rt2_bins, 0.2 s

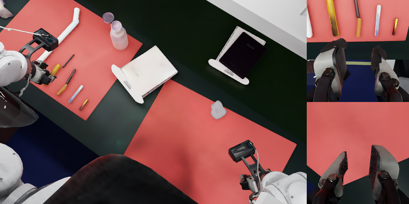R 354 -240 105, 10 18 -98, 87 -50 0, 30. L 245 458 166, 26 0 -97, 0 -100 0, 31. Camera 188 5 1029, 20 14 -97, 57 -82 0

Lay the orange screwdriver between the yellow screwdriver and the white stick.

1 128 128 128 128 128 128 188 128 128 128 128 128 128 187
